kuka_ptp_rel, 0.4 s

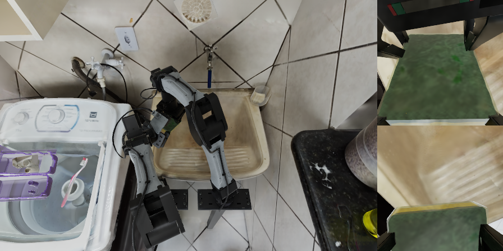R joints 33 117 103 -78 -1 63, 321 88 -221, -4 1 -100, -51 -86 1, 65. L joints 23 52 30 -29 36 47, 258 125 -209, 69 -35 -63, -55 -82 -15, 63. Camera -186 -6 511, 54 2 -84, 0 -100 -3

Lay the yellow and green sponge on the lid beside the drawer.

R: PTP_REL {A1 0.03, A2 0.22, A3 0.05, A4 -0.07, A5 0.10, A6 0.13}
R: GRIP(58.9)
L: PTP_REL {A1 -0.09, A2 -0.09, A3 -0.34, A4 0.25, A5 0.13, A6 -0.04}
L: GRIP(54.9)
